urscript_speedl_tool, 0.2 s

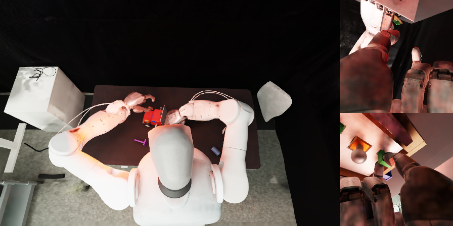R 24 1172 389, -1 100 -5, 97 0 -23, 8, tips -46 -85 192, -45 -100 193, -28 -77 96, -8 -81 90, 9 -89 81. L -110 1007 475, 69 71 9, 18 -30 94, 35, tips -53 72 196, -53 115 196, -29 79 95, -10 81 92, 9 88 82. Camera 1248, 0 92 38, 100 0 0

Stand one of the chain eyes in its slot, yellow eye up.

speedl(in_tool([-0.008, 0.001, -0.113, 0.00, 0.00, 0.00]), a=5) # right
rq_move(255) # right
set_thumb([0.000, 0.000, 0.000]) # right
set_index([0.000, 0.000, 0.000]) # right
set_middle([0.000, 0.000, 0.000]) # right
set_ring([0.000, 0.000, 0.000]) # right
set_little([0.000, 0.000, 0.000]) # right
speedl(in_tool([0.000, 0.000, 0.000, 0.00, 0.00, 0.00]), a=5) # left
rq_move(158) # left
set_thumb([0.000, 0.000, 0.000]) # left
set_index([0.000, 0.000, 0.000]) # left
set_middle([0.000, 0.000, 0.000]) # left
set_ring([0.000, 0.000, 0.000]) # left
set_little([0.000, 0.000, 0.000]) # left
